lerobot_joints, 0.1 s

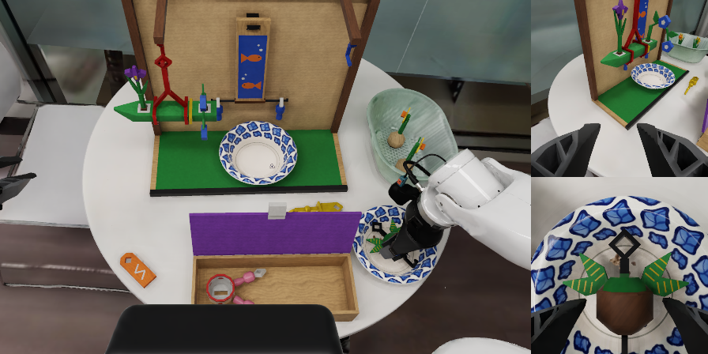R joints -30 -12 5 -101 62 56 17, 348 -339 44, 16 13 -98, 57 -82 -2, 63. L joints -3 21 13 -114 -67 14 -37, 387 312 271, 63 -61 -47, -69 -72 0, 30. Camera 3 -3 847, 53 -8 -84, -6 -100 6
{"right_j1.pos": -29.7, "right_j2.pos": -11.9, "right_j3.pos": 5.0, "right_j4.pos": -101.3, "right_j5.pos": 61.9, "right_j6.pos": 55.6, "right_j7.pos": 17.2, "right_grip.pos": 90, "left_j1.pos": -2.8, "left_j2.pos": 20.8, "left_j3.pos": 12.7, "left_j4.pos": -113.7, "left_j5.pos": -67.1, "left_j6.pos": 14.2, "left_j7.pos": -36.9, "left_grip.pos": 43}

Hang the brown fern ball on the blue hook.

{"right_j1.pos": -30.3, "right_j2.pos": -12.6, "right_j3.pos": 4.7, "right_j4.pos": -100.5, "right_j5.pos": 62.2, "right_j6.pos": 54.9, "right_j7.pos": 16.5, "right_grip.pos": 91, "left_j1.pos": -2.8, "left_j2.pos": 20.8, "left_j3.pos": 12.7, "left_j4.pos": -113.7, "left_j5.pos": -67.1, "left_j6.pos": 14.2, "left_j7.pos": -36.9, "left_grip.pos": 44}
